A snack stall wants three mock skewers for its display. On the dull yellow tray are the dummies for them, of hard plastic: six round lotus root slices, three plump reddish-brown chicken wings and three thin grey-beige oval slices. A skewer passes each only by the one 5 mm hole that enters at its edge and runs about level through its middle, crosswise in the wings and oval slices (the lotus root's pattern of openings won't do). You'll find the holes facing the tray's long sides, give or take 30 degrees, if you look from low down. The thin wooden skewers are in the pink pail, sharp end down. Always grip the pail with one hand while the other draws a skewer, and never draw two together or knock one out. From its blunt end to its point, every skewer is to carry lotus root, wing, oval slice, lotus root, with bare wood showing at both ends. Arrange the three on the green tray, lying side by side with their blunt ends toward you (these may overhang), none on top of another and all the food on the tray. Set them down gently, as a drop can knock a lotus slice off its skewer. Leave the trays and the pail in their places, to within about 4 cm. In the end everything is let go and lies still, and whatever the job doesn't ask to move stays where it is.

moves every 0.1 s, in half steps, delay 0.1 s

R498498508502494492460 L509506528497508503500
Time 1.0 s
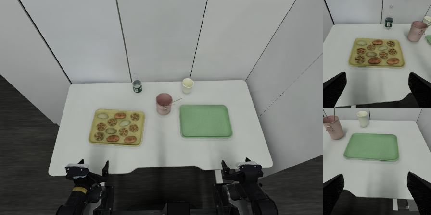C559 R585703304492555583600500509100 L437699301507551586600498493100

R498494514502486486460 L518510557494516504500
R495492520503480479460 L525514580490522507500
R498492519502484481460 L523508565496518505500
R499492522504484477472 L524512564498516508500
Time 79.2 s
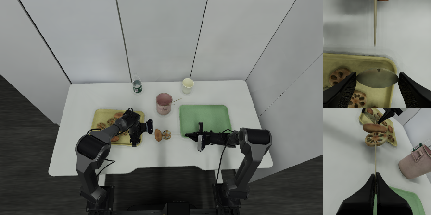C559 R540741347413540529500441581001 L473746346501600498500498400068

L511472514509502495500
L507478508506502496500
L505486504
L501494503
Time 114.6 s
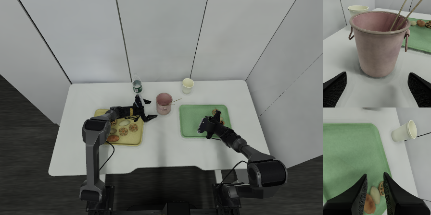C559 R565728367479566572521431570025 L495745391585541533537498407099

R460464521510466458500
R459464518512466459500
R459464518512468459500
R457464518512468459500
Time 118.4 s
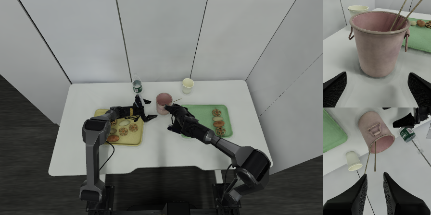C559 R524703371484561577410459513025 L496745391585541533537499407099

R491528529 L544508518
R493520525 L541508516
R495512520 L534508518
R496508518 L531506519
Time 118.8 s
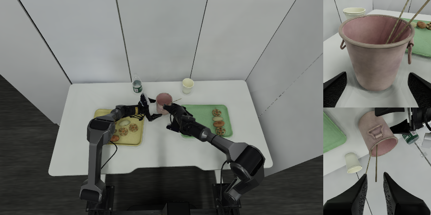C559 R523708375484561578409460513025 L504745394586540532535499406099

R497508516 L527506517
R496506514 L520506514
R496506514 L515504511
R495506515 L513504510
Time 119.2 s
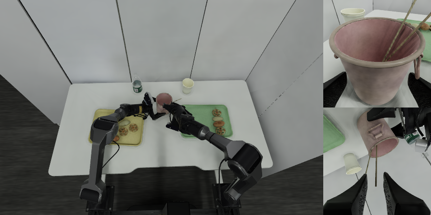C559 R522710377484561578409460513025 L508746396586540532535499406099

R497508516 L513504510
R497508516 L513504510
R495508515 L513504510
R497504512 L507502508
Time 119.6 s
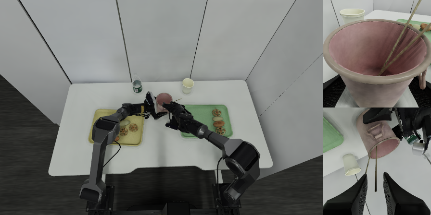C559 R522711380484561578409460513025 L511746397586540532536499407099

R498502505 L502502505
L498504504
L498504504
L498504504
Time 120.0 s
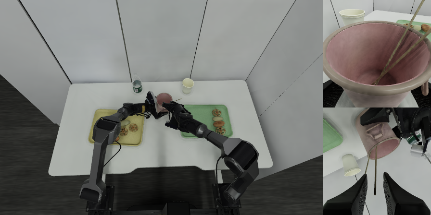C559 R522712380484561578409460513025 L511746397585540533536499407099

L499504502
hold
hold
hold
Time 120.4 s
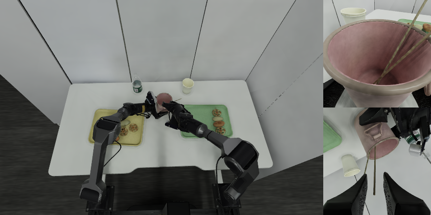C559 R521712380483561578410458513025 L511746397585541533537499407099

hold
R502500501500500500475 L500500500498500499460
R502500501500500500475 L500500500500500500460
R502500501500500500488 L500500500500500500460
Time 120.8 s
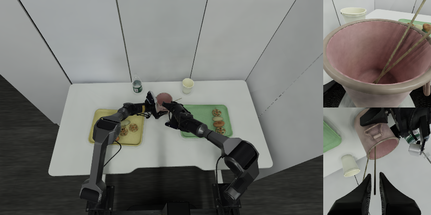C559 R521712381483560578410458513001 L511747398585541533537498407090

L498500499500502500460
L500500500500502500460
hold
R502492495
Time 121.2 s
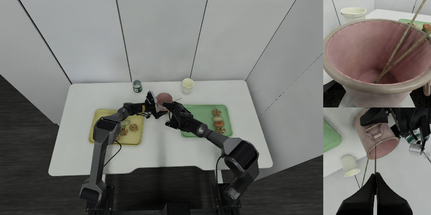C559 R522712381483560578410458513001 L511747398585541533537498407090

R506482492
R512468483
R517456477
R526442468504500502499
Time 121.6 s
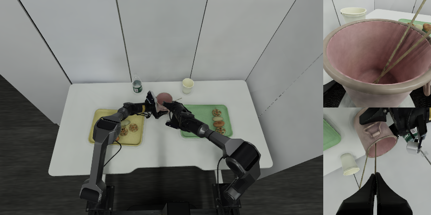C559 R522707379481560578410457511001 L511747398585541533537498407090

R532436460
R539434454504498500499
R541434448504496500499
R533454458
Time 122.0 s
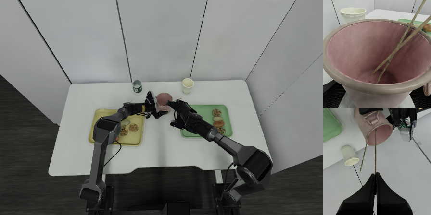C559 R528696373480557580411456509001 L511747398585541533536498407090

R529460461504496502499
R528466462
R527468464502498501499
R522474471
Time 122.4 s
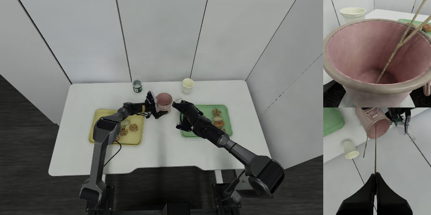C559 R532688368477554581411455505001 L511747398585541532536498407090

R520482476500498500499
R519486478
R515488481500498500499
R515490482
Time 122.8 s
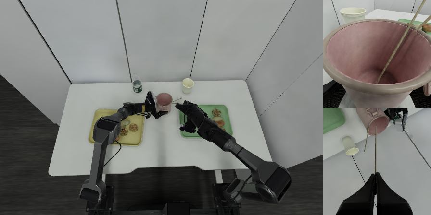C559 R534685365476553582411455503001 L511747398585541532536498407090

R514492484
R514492484
R516492485
R513494486500500500499
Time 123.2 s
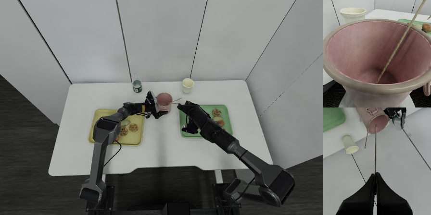C559 R535683363475552582411454502001 L511747398585541532536498407090

R509498489
R508502493
R504502495
R503502497
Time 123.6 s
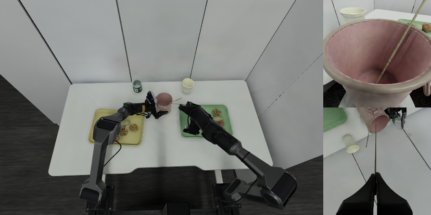C559 R536682363475552582411455502001 L511747398585541532536498407090

R502500496
R502500496
hold
hold
hold
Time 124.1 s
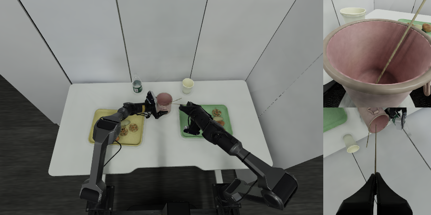C559 R537682362475552582411454502001 L511747398585541532536498407090

hold
R504506506498506514499 L496500498500500500514
R507512514496510529499 L493500497500500500510
R505512518495510540499 L467492485500500500509
R499510517496508542499 L444484474
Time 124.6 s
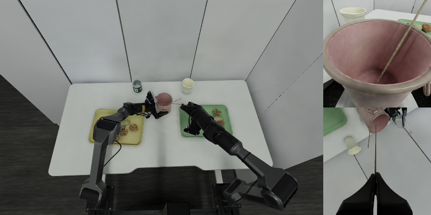C559 R538684364474551582416446507001 L510747397585541532536497407098

R496506514497506536499 L435476475
R496506514495506540499 L436478475506490507500
R495510515495508544499 L443486472504482515500
R495514515493508549499 L460500473504472524500
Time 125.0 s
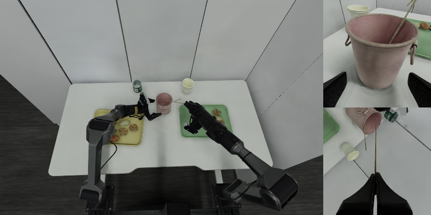C559 R539686366468547582430430513001 L499745392583544535541496409099

R493516516492506551499 L470510480504464530500
R493518516491504549499 L479510484503462532500
R490522517488506550499 L482508483502462534500
R490526517486504551499 L481500480501464536500
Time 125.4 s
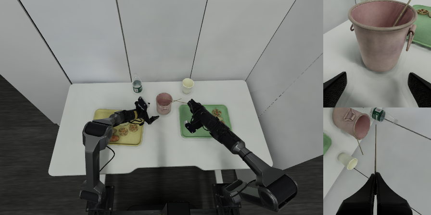C559 R539689368460541582451415518001 L495747389566556550558505418099

R493528516486504551499 L477494478499464537500
R493530515484502550499 L477488474494464537500
R492532512483498547499 L477482469488464536500
R493536510481498546499 L474480460480468535500
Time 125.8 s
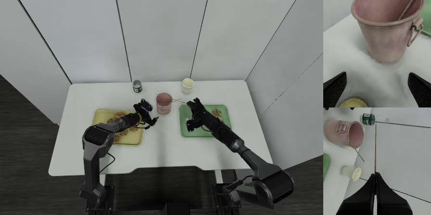C559 R539693370452536580477407528001 L492745385543568560571516431099

R492540507481496546499 L473480453474470532500
R493548506479496545499 L467480452467476529500
R495552502477494545499 L465480451462482525500
R497560497474492543499 L453486448456486519500
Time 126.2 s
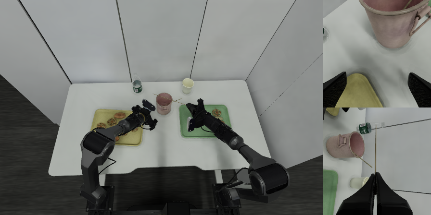C559 R539701371443532576499408538001 L486743379521583552579518441099

R497566492470488541499 L445492446454490519500
R497574483469484534499 L431500449455494517500
R496580474469482530499 L420502453458496516500
R496564476477484522499 L437500465468498512500
